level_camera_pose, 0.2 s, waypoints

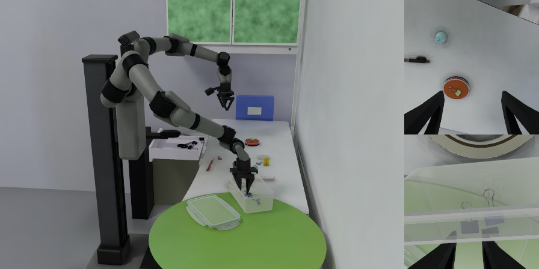R 168 787 1494, 3 98 -18, 99 0 16, 26. L 123 619 2125, 1 100 0, -24 0 97, 60. Camera 815, 0 34 94, 100 0 0
R542697623503598482599500516026 L531655781501600500476500597060

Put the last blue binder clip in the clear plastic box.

R543688626503598483599500515027
